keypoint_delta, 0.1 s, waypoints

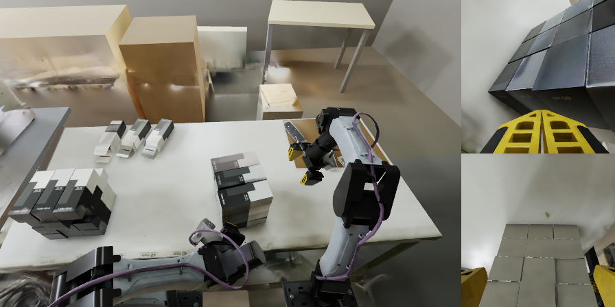R 230 631 466, -41 91 -4, 22 5 -97, 93. L -14 694 285, 0 51 86, 47 -76 44, 0. Camera 810, -1 76 65, 100 1 0

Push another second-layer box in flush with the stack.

R500500499500499505502500497 L503496510498487506500489507
